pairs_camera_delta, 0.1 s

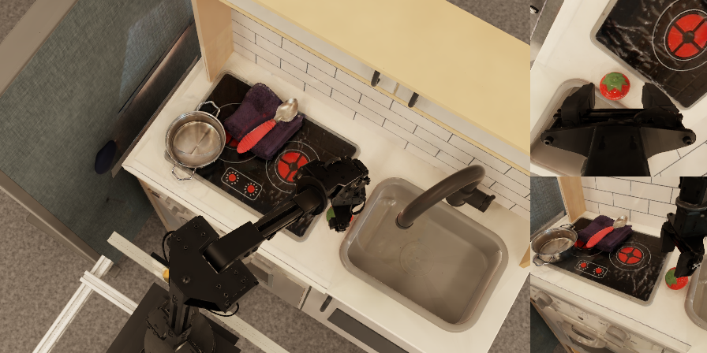R 108 45 1102, 0 31 95, -9 -95 30, 51. Camera 1136, 0 -29 -96

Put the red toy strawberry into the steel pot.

position x=+5 y=+4 z=+3 rotation rx=+0.5 ry=+0.3 rz=+2.7
